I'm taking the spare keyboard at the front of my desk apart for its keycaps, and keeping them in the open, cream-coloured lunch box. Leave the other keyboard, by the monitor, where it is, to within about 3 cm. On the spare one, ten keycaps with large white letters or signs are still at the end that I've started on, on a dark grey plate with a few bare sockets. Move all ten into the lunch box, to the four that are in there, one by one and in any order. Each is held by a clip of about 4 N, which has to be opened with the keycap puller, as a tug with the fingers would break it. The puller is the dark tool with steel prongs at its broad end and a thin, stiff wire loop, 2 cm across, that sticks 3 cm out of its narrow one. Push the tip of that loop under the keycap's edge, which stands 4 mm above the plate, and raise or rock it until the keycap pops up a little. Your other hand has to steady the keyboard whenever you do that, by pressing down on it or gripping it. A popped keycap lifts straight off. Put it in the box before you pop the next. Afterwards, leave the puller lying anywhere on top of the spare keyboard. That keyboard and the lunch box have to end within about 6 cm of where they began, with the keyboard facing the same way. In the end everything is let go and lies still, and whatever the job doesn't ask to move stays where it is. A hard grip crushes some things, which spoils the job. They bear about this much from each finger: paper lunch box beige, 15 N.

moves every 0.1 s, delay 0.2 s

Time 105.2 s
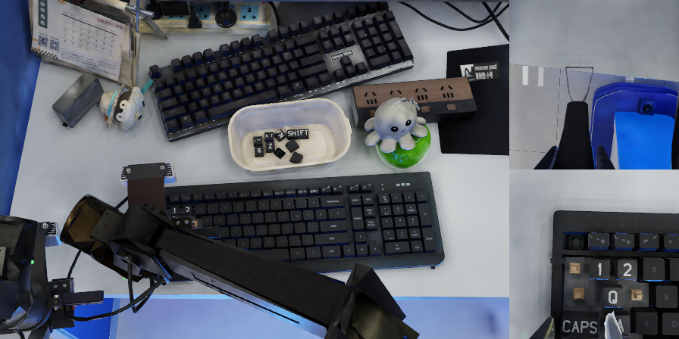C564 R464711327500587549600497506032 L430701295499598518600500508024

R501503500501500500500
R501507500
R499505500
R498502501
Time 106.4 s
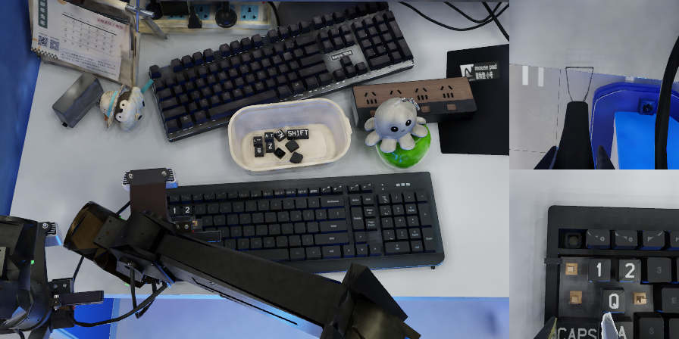C564 R464714327500586550600496506027 L430701295499598518600500508024

R501497500
R501497500
R501495500500500500506
R501493500
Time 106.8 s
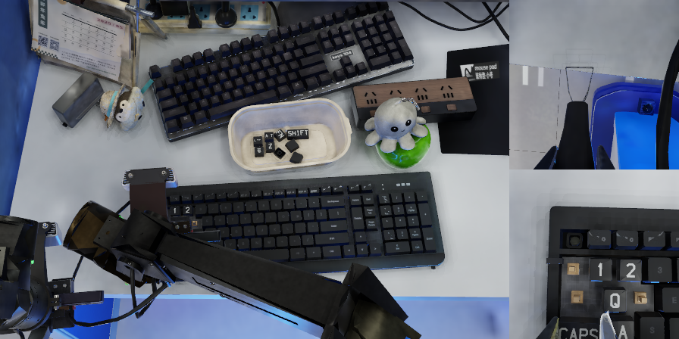C564 R464713327500586550600497506025 L430701295499598518600500508024

R501491500
R501490500
R500493500
R499497500
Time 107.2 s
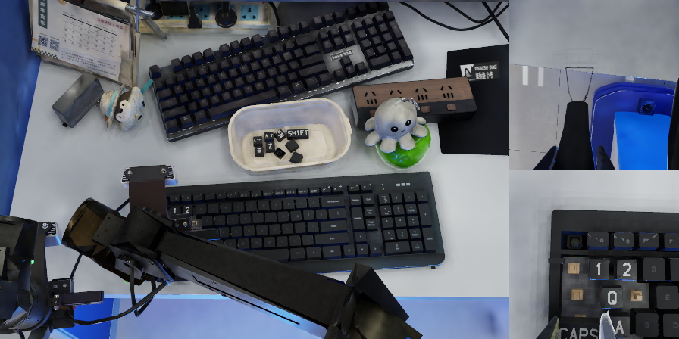C564 R464711327500587550600496506025 L430701295499598518600500508024

hold
R498499501
R497498501
R498498501
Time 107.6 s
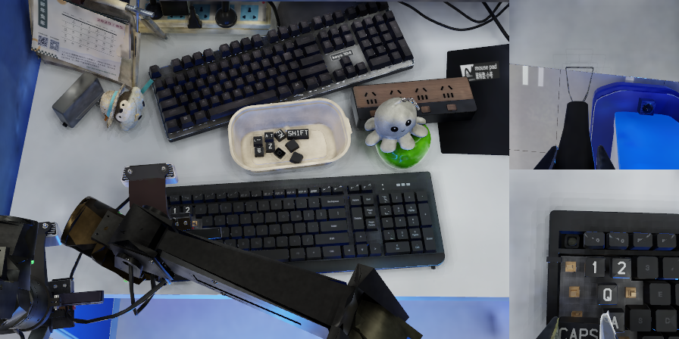C564 R465710327501587550600496506025 L430701295499598518600500508024

hold
hold
hold
hold
hold
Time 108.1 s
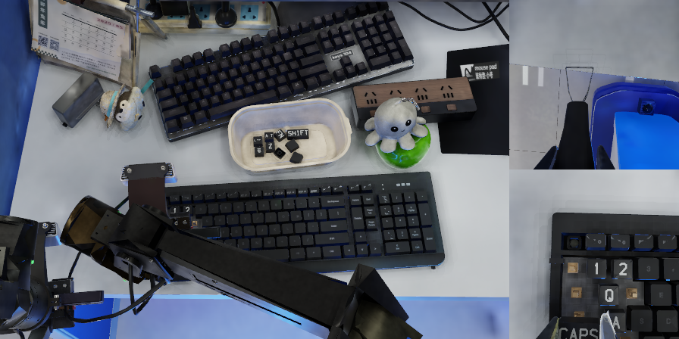C564 R464710327500587550600496506025 L430701295499598518600500508024

hold
R512489514
R524478528499500500500
R529480535498500500500
R529490533497499499500
R525500526496497499500
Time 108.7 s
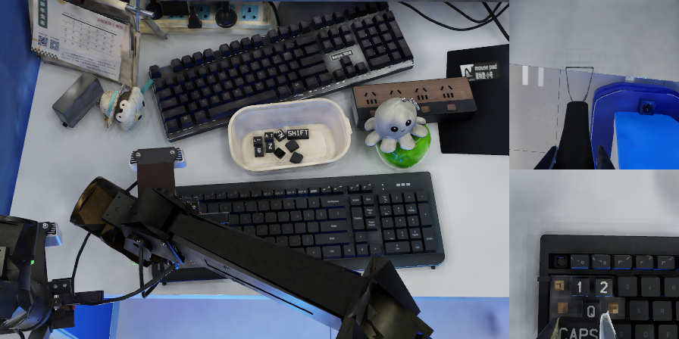C564 R469705334500586550600498504025 L430701295499598518600500508024

R515501516497497500500
R515498519498498501500
R518497522497498500500
R523498527497498500500
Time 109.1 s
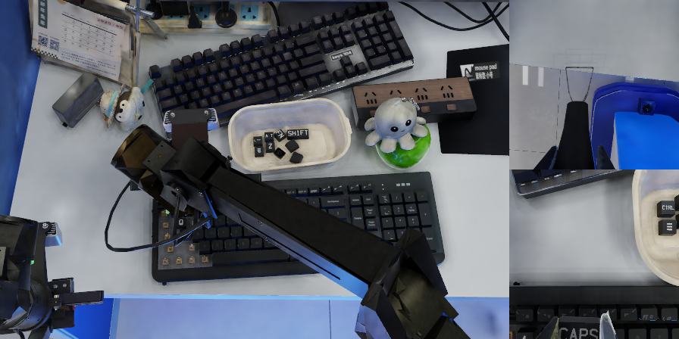C564 R478704344501588548600497504025 L430701295499598518600500508024

R518499521
R517500519497498500500
R516498521497498501500
R523499527496498500500
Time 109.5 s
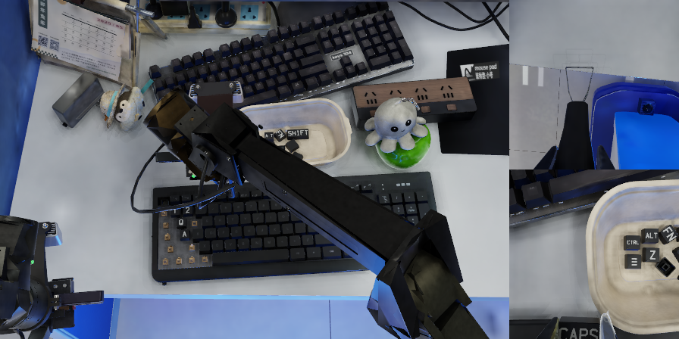C564 R486703353501589546600497504025 L430701295499598518600500508024

R520504519496499499500
R518509516496498499500
R516510518496497500500
R519511522496498500500
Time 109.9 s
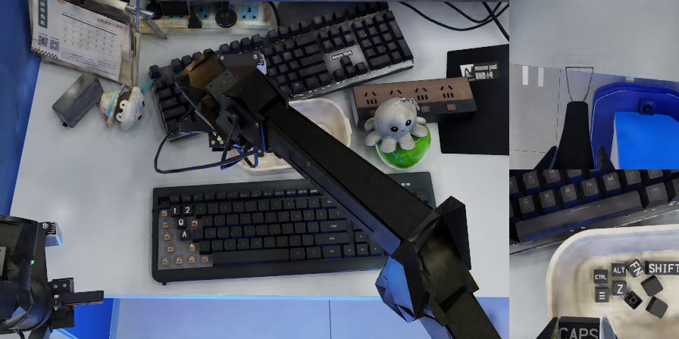C564 R494701362501590544600498504025 L430701295499598518600500508024

R516509516497499499500
R506515505497498499500
R497520498498497500500
R497521498
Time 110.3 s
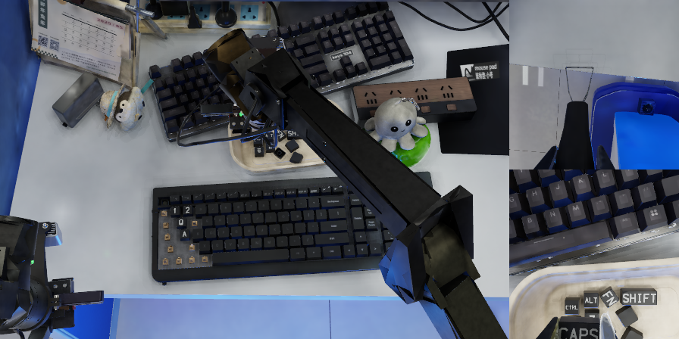C564 R500703370501591542600497504025 L430701295499598518600500508024

R497515500
R497507502
R497503502
R498504501
